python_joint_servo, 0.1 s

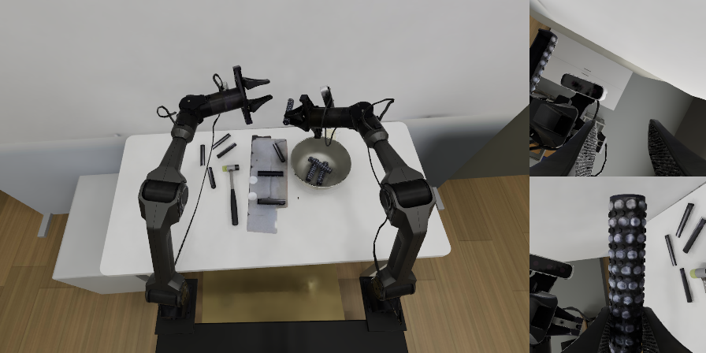R joints 11 114 -98 70 57 3, 475 -50 293, 37 84 -39, -15 -36 -92, 20. L joints -9 122 -114 -93 62 -25, 504 20 381, 33 -94 0, 44 15 88, 39. Camera -131 38 1007, 49 -1 -87, -3 -100 -1
right.servo_j([0.188, 1.985, -1.709, 1.218, 1.001, 0.055])
right.gripper.move(0.020)
left.servo_j([-0.158, 2.137, -1.982, -1.618, 1.079, -0.440])
left.gripper.move(0.039)

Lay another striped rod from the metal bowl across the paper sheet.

right.servo_j([0.195, 1.960, -1.761, 1.499, 0.982, 0.264])
right.gripper.move(0.014)
left.servo_j([-0.170, 2.155, -2.022, -1.606, 1.068, -0.465])
left.gripper.move(0.040)
